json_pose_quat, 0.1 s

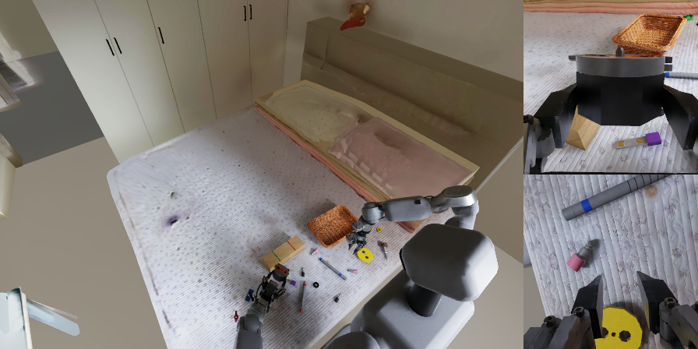R 344 -304 122, -6 21 -98, 99 -10 -8, 32. L 443 126 209, 43 -86 -27, -90 -41 -13, 64. Camera 41 520 1495, 56 -40 -73, -58 -81 0
{"right": {"position": [0.344, -0.304, 0.122], "rotation": [0.099, -0.739, -0.665, -0.047], "gripper": 0.032}, "left": {"position": [0.443, 0.126, 0.209], "rotation": [0.285, 0.647, -0.463, 0.534], "gripper": 0.064}}

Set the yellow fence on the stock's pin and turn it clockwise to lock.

{"right": {"position": [0.334, -0.327, 0.115], "rotation": [0.082, -0.754, -0.652, -0.032]}, "left": {"position": [0.444, 0.126, 0.209], "rotation": [0.286, 0.647, -0.463, 0.535], "gripper": 0.045}}
